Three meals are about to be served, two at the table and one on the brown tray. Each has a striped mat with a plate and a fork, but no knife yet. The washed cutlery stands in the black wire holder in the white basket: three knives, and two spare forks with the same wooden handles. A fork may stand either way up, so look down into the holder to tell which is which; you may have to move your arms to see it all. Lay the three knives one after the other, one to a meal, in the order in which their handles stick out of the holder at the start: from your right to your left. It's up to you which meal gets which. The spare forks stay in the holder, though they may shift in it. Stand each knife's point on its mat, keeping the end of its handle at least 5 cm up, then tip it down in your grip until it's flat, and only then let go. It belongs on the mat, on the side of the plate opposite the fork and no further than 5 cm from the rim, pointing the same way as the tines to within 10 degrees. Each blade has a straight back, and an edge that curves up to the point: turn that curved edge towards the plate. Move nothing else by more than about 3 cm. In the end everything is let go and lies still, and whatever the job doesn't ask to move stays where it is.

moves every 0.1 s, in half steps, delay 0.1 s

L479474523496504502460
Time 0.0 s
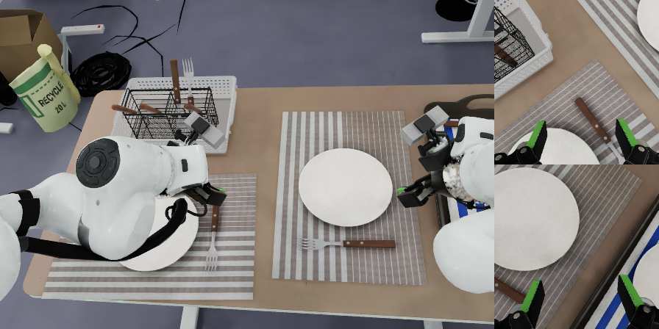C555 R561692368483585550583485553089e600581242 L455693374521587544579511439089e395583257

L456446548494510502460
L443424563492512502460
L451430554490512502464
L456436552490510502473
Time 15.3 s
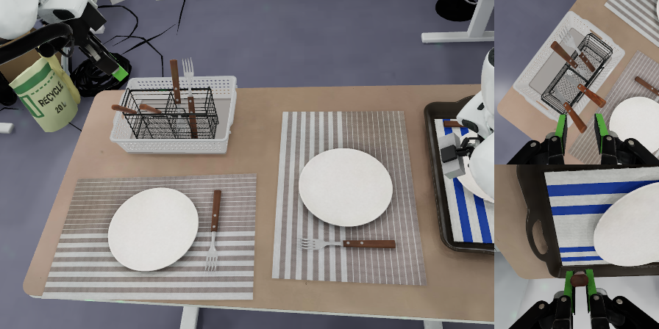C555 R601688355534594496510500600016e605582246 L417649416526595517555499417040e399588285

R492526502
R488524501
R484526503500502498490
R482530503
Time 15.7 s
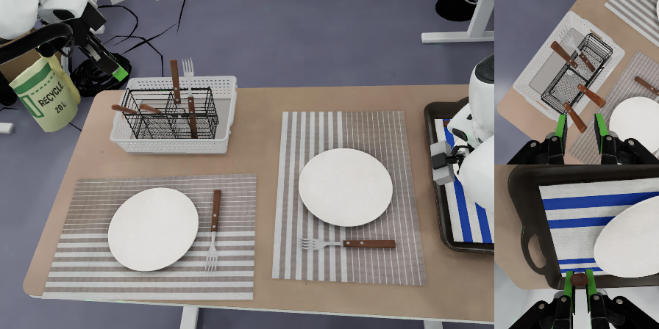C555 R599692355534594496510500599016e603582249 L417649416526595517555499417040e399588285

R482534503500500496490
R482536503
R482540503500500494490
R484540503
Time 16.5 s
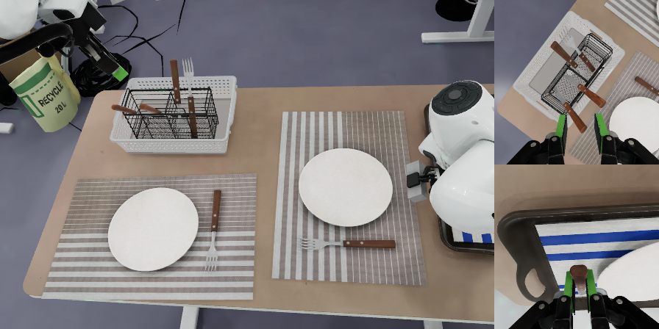C555 R593707356539592496510500599016e598583259 L417649416526595517555499417040e399588285

R496520500500500496490
R494526500
R496520502
R498514502
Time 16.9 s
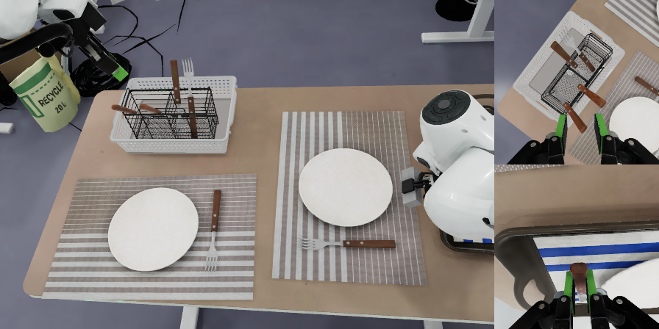C555 R592710355540591495510501599016e597584262 L417649416526595517555499417040e399588285

R498514502
R498520502
R498520502
R498518502
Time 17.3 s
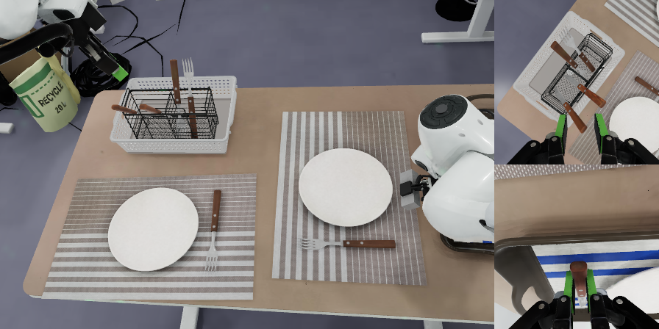C555 R592713355540591495510501599016e596584264 L417649416526595517555499417040e399588285

R500510502
R500506502
hold
hold
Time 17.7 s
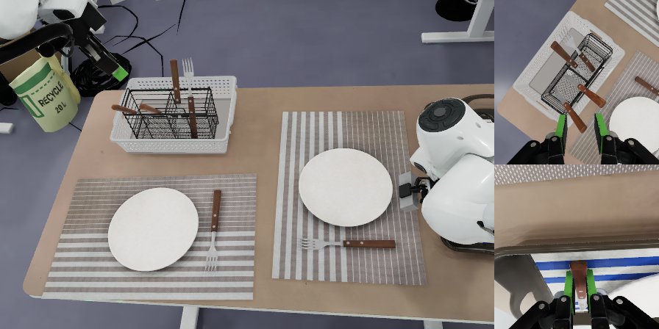C555 R592714356540591495510501599016e595585265 L417649416526595517555499417040e399588285

R500500502502500498525
R500500500502500498525
R498496500500500500525
R496492498500500500516
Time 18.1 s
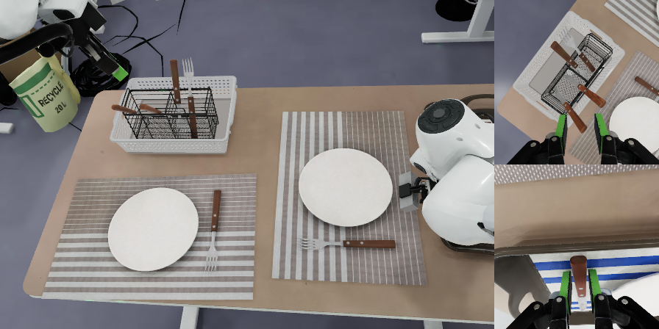C555 R592714356541591496510500599034e596584263 L417649416526595517555499417040e399588285

R488450501500500500507
R480412499
R474386499
R476394497
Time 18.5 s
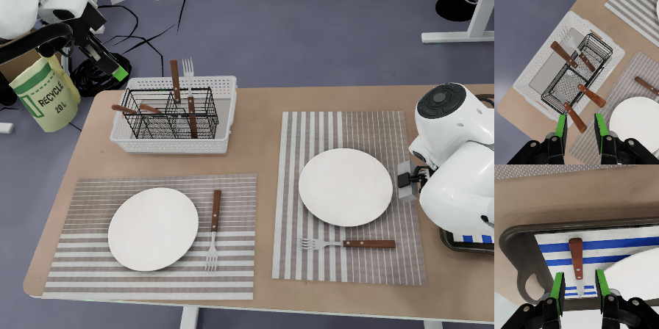C555 R589699356541591497510499599041e597583259 L417649416526595517555499417040e399588285

R488448499
R496486498
R500508496
hold
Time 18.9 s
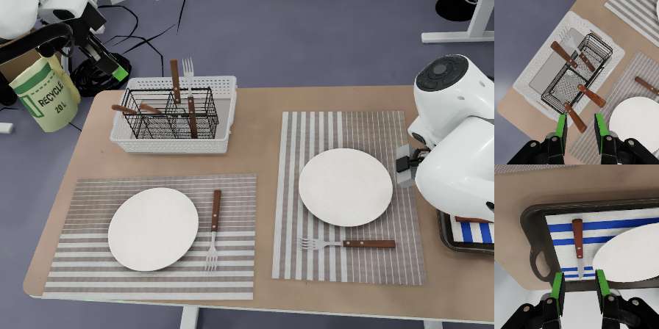C555 R587693356541591496510500599041e599582255 L417649416526595517555499417040e399588285

hold
hold
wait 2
L504508492504484502500
L507516486508470502500
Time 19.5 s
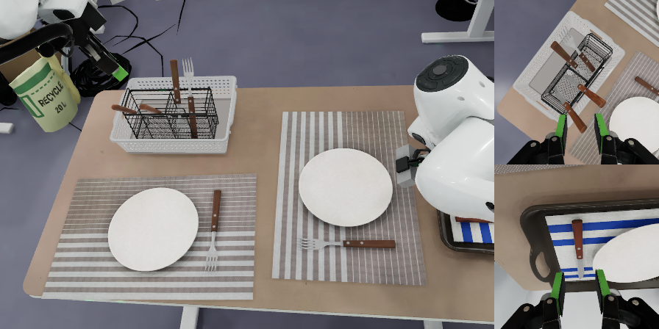C555 R587692356541591496510500599041e599582255 L416649417525595518559500419040e398587283

L513520477512464501500
L511520477512464499500
L509520482512466499500
L511520479512466497500
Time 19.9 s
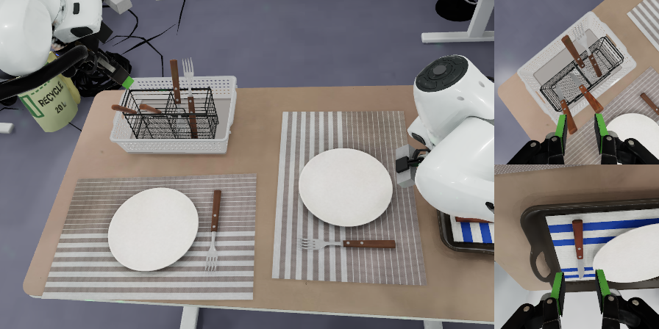C555 R587692356541591496510500599041e599582255 L419653412519593532577506437040e395584273

L509518480512466495500
L509518480514466495500
L509518482514466495500
L509520482514466495500
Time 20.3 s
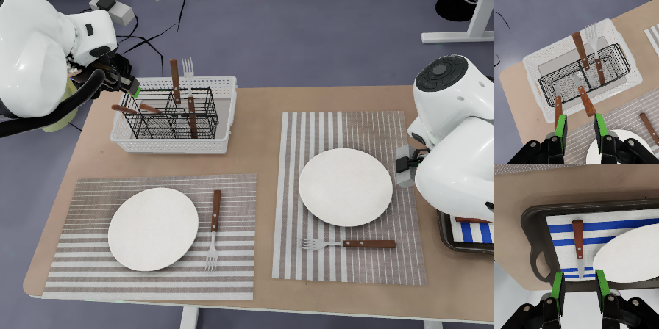C555 R587692356541591496510500599041e599582255 L421657408513589544591507459040e392583264

L507516484514468493500
L505514486512474493500
L503512488510480494500
L500506494506488498500
